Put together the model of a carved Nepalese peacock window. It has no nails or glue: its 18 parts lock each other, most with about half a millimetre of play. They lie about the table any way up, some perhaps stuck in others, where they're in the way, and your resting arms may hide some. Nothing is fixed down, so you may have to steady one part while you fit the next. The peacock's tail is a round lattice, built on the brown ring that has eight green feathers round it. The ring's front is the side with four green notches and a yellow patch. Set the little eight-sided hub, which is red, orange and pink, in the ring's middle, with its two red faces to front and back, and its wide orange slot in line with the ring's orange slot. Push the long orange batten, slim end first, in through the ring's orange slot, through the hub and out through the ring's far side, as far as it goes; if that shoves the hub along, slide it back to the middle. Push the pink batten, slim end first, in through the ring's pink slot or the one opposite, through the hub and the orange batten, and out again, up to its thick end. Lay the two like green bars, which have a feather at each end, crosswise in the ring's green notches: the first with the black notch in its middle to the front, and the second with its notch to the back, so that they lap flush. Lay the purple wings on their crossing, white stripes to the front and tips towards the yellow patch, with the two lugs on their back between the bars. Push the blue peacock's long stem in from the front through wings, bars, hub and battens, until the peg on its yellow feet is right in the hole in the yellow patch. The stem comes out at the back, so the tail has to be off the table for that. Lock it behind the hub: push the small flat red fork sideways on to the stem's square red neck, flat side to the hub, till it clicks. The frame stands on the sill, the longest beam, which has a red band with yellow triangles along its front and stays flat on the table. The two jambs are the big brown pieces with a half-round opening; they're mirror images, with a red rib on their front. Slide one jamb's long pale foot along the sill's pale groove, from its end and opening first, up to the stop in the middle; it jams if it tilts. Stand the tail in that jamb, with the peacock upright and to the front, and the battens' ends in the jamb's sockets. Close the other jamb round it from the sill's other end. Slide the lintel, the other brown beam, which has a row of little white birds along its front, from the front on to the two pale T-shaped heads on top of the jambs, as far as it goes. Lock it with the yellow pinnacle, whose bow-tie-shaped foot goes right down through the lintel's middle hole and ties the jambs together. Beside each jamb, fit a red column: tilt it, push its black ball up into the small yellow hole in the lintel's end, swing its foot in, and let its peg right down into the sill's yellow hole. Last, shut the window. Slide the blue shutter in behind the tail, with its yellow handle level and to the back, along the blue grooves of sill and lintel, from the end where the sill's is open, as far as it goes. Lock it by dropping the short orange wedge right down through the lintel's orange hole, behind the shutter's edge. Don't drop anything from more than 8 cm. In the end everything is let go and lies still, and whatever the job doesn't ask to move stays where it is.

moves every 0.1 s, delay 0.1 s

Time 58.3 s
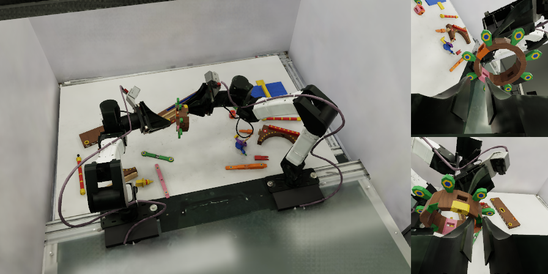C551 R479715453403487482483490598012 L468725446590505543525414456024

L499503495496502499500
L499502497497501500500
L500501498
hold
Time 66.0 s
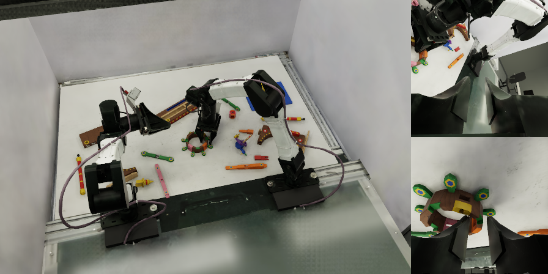C551 R500781467499600500598501478029 L468725445591506542525412459024

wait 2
R501489499
R501478499
R505463506501498501527
R511452511502497501527
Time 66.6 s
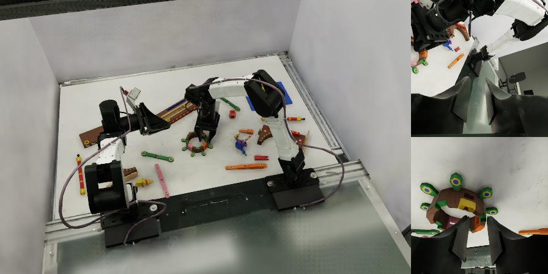C551 R499779468498600500598502478032 L468725445591506542525412459024

R527453532506493501520
R541457551510490502500
R556471568513488499500
R563483573515486497500
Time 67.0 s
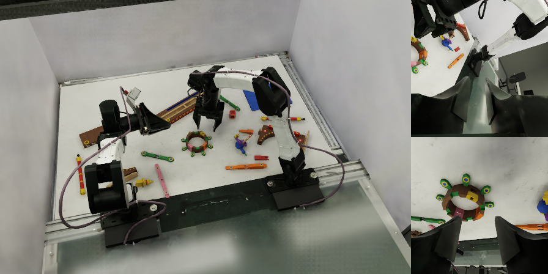C551 R503768478493600506599507485055 L468725445591506542525412459024

R562493569515484495500
R559498567516482495500
R548509557514485495500
R540521548512487495500
